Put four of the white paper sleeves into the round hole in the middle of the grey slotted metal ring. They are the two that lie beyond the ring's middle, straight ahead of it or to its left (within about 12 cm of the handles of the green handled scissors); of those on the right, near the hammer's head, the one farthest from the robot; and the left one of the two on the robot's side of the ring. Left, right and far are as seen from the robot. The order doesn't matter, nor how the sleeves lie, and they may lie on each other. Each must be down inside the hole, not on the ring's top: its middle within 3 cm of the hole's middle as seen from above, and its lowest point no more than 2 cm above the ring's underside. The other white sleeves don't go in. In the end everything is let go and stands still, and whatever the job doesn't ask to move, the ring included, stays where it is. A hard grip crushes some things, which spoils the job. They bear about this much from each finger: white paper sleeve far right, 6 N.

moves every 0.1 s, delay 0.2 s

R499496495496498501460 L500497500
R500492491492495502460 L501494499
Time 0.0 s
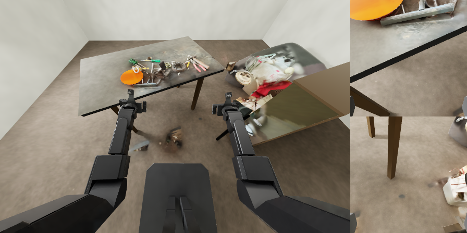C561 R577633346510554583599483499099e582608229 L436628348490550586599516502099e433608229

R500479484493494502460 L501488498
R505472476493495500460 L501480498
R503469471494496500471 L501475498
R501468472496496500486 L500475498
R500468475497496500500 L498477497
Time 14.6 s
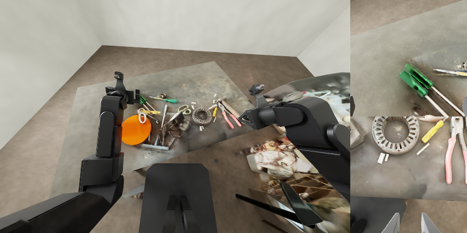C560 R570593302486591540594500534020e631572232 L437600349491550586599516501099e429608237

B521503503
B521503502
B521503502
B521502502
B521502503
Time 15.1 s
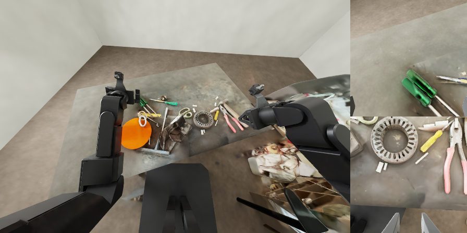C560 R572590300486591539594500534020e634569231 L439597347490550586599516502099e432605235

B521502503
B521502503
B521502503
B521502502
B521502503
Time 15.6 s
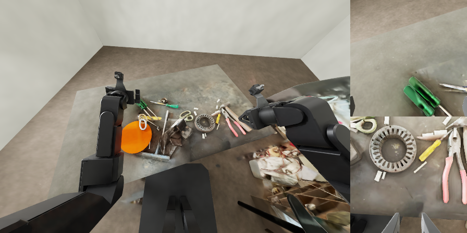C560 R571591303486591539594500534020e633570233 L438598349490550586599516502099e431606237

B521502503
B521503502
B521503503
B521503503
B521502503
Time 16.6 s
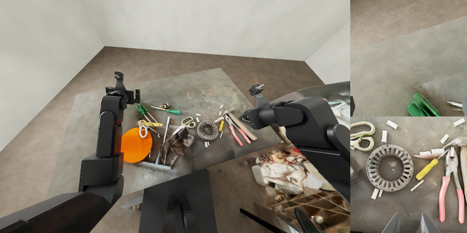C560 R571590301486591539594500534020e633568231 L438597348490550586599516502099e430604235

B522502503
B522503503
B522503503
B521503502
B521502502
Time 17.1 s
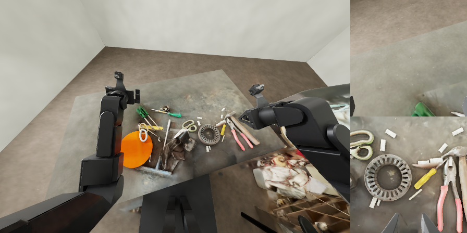C559 R568587300486591539594500534020e630565231 L435594347490550586599516502099e428601235

B516502502
B511501501
B506501501
hold
hold
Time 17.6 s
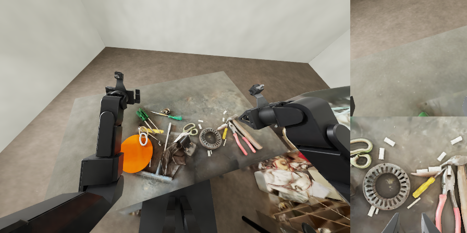C560 R570592301485591539594500535020e632571232 L436599347490550586599516502099e429607235

hold
R497505496496504499524
R495511492492508498524
R487519487492506497515e506482533
R487523481493505496500
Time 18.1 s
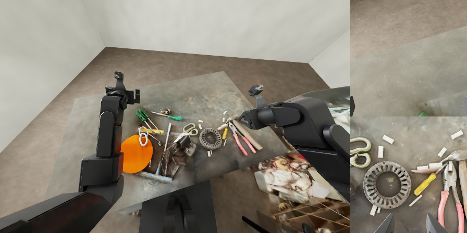C560 R568595300487593534596503527041e632570235 L436599347490550586599516502099e429607235

R486521481494502498500
R485521482494502499500e495500518
R483522483495504500500e491504521
R479527479494503500500
R485521485496501500500
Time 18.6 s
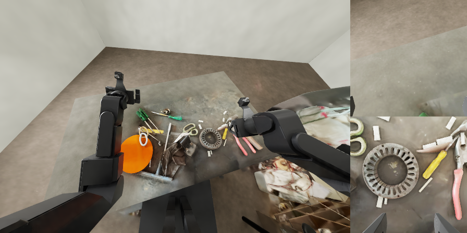C560 R564606292496597526599500516043e631567246 L436599347490550586599516502099e429607235

R486521486495502500500
R489526484494506499500e487510515
R482533480493504499500
R487522488496502499500
R489523486495504499500e486511510
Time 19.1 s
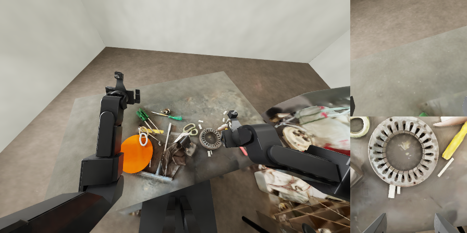C560 R558616284497598518600501510043e626572252 L436599347490550586599516502099e429607235

R489529481494506499500e485513509
R483533479493504499500
R487521488495503500500
R491525486494504499500
R494530484493506499500
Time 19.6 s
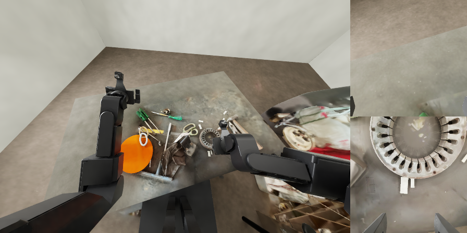C560 R551627278498599512600502502043e618579255 L436599347490550586599516502099e429607235

R491532483492506500500e487516493
R495521488494504500500e492508498
R499515495497502499500
R499515498497503499500
R498517496496504500500
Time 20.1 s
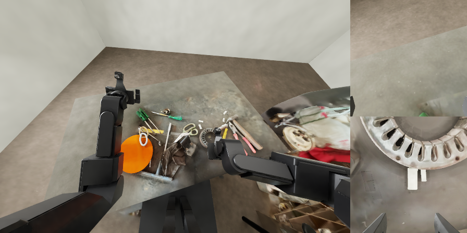C560 R549637273499600503600501494043e614584253 L436599347490550586599516502099e429607235

R499516493496503500500
R500513493496502500500
R499509494497501500500
R499509496
R499510495e497503498
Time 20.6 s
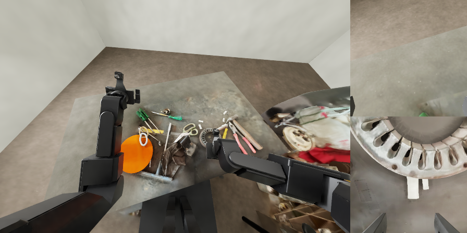C560 R548642273499600500600501491043e613587250 L436599347490550586599516502099e429607235

R499512493e497503497
R500509495
R500507495
R499505494
R498504494
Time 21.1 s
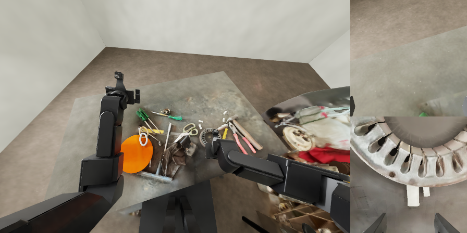C560 R548645273499600500600501490043e612587250 L436599347490550586599516502099e429607235

R498504494
R498504494
R499503495
R500501498
hold
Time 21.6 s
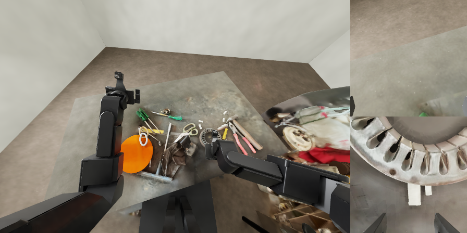C560 R548646272499600499600501490043e612588249 L436599347490550586599516502099e429607235

hold
R504503499
R507506499500500499500
R508509498
R505509499
R504506499
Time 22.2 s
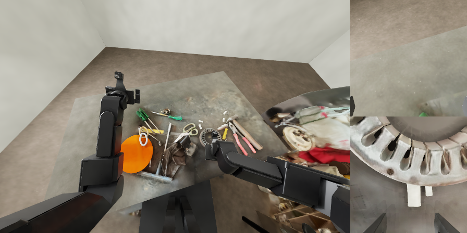C560 R548647271499600499600501491043e612588247 L436599347490550586599516502099e429607235

R502504500
R500504501
R499505501
R499505499
R500505500
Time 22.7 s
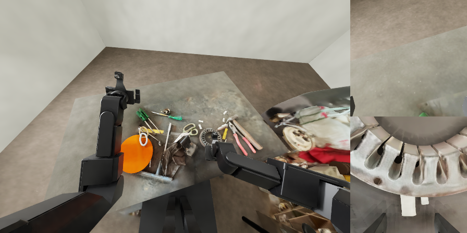C560 R549650271500600499600500490043e612589245 L436599347490550586599516502099e429607235

R500504501e498503493
R500502501e498503494
hold
hold
hold
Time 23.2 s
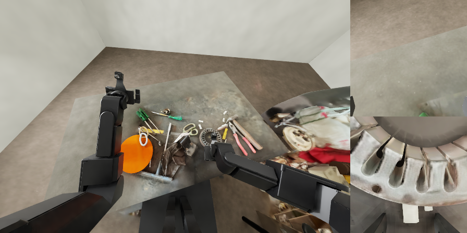C560 R549652271500600499599500490044e611590243 L436599347490550586599516502099e429607235

R500502500
R500503500
R500503500
R500503500
R500503500
R501503500
R501503500
R501503500
R501503500
R501503500
R501503500
R501503500
R501503500
R501503500
R501503500
R501502500
R501500500
R500500500500500500460
R500500501501500500460
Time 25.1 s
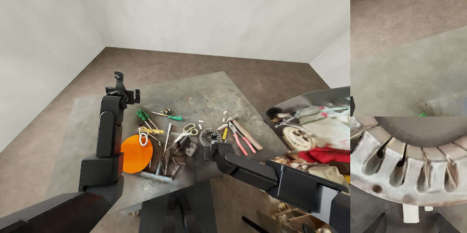C560 R549652271499600498599501490044e611590243 L436599347490550586599516502099e429607235

R500500500501500500470
R501500498500500500490
R501500498500500499493
R501500499500500499493
R501500499500500500493
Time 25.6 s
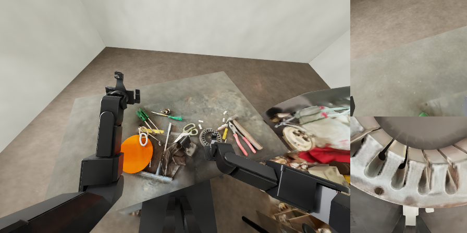C560 R549652272499600499599501490008e611590243 L436599347490550586599516502099e429607235

R501497499
R501493500
R500485500
R499478502
R500473508503498501493
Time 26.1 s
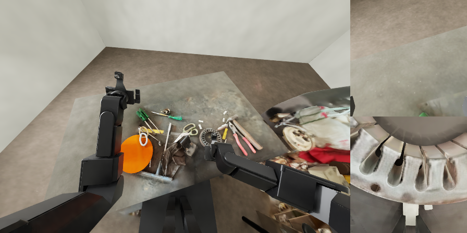C560 R549652270500600497599500489008e611590243 L436599347490550586599516502099e429607235

R501471512504499500493
R501480509503499500493
R499488508503498501493
R501493506
R501494506
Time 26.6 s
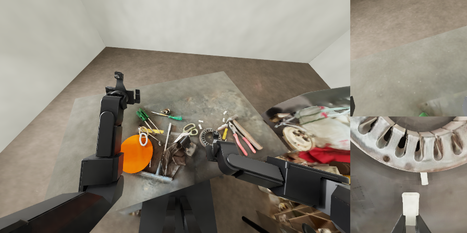C560 R548644270500600497599500489008e612588249 L436599347490550586599516502099e429607235

R501494506
R501494506
R501494506
R501496504
R500498502
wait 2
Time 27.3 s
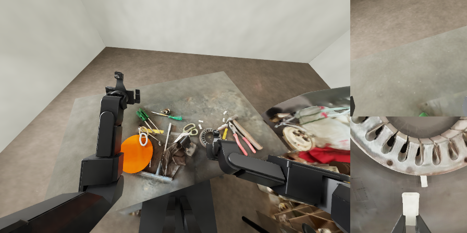C560 R549643271500600499599500490008e613586250 L436599347490550586599516502099e429607235

R501496506500495500493
R502492512500490500493
R506489526501489500493
R507489533500490500493
R507493527501495500493e507481524
R510498531501496499493e506480524
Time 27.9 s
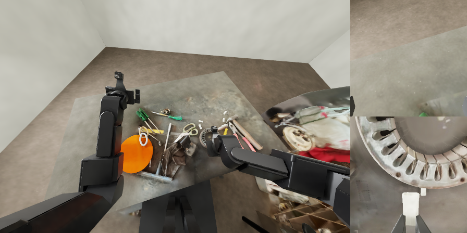C560 R549640277499600498600501505008e615583254 L436599347490550586599516502099e429607235

R512502532500491497493
R511504528500495497493
R510512524500495498493
R508518519499492499493
R510515515499497498493e500491511
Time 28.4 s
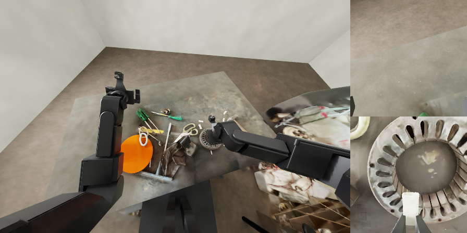C560 R550638290498600500598502519008e617575264 L436599347490550586599516502099e429607235

R509515510e498494509
R507516505500500497493
R505517498
R502516496
R500516496
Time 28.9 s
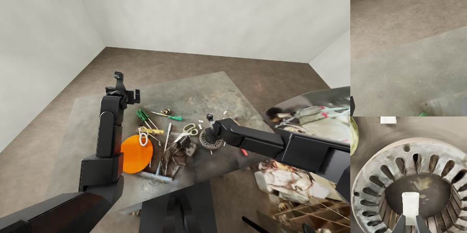C560 R553644296499600501597501525008e617573266 L436599347490550586599516502099e429607235

R499517493
R498517492
R498513492
R498513493
R497514493
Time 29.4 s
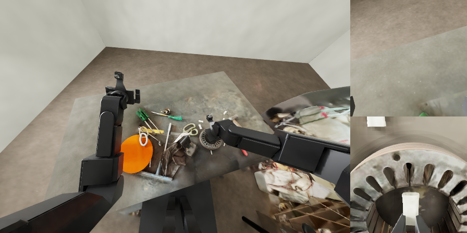C560 R554647297500600501597500525008e617574266 L436599347490550586599516502099e429607235

R497514492
R497511492
R498509493
R498508493498500500514
R498508493498500500511
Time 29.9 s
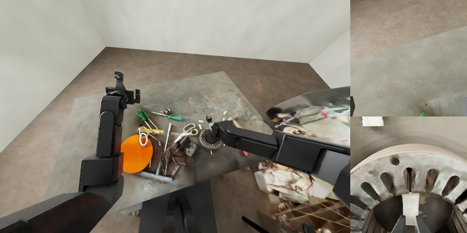C560 R554650296500600501597500525008e616575266 L436599347490550586599516502099e429607235

R498507493498501500509
R498507493
R498506495
R499503499
hold
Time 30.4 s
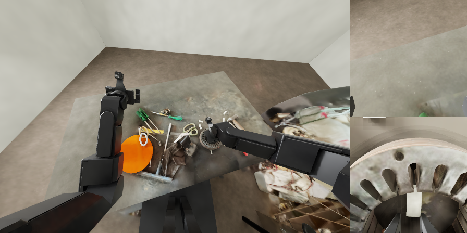C560 R553651295500600500597500525017e615576265 L436599347490550586599516502099e429607235

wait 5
R501495502
R503491503
R503480505
R503470506
R497462519503498501514
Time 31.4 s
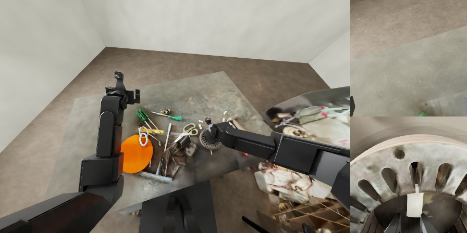C560 R553651294500600497597500524017e615576266 L436599347490550586599516502099e429607235

R492461528504498501514
R484473537504498501508
R478486537503498501500
R476494538e477493533
R483500536e479491530
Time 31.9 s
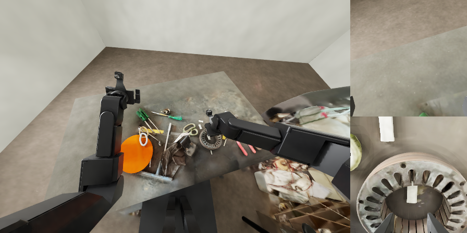C560 R549640303499600498597501525030e614571273 L436599347490550586599516502099e429607235

R491502535503499498500
R492505527
R496503517
R499503514
R501505511e496494509
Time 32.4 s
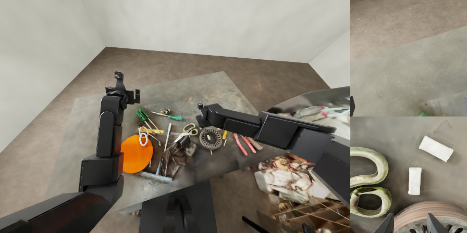C560 R541643314499600497597502526030e605571282 L436599347490550586599516502099e429607235

R501507509e495495509
R501505509502498498500
R501503509
R500500507
R501501506
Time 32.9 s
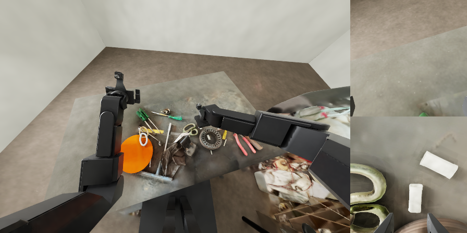C560 R541647316499600498597502526030e603572283 L436599347490550586599516502099e429607235

R501503505
R501505504
R501504502
hold
hold
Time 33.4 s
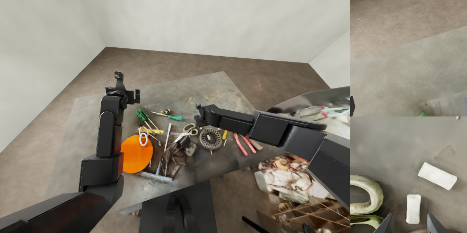C560 R541648318499600500597501526030e602572284 L436599347490550586599516502099e429607235

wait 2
R503501497500502499500
R505501496500504499500
R503503495
R501503497
R501503500
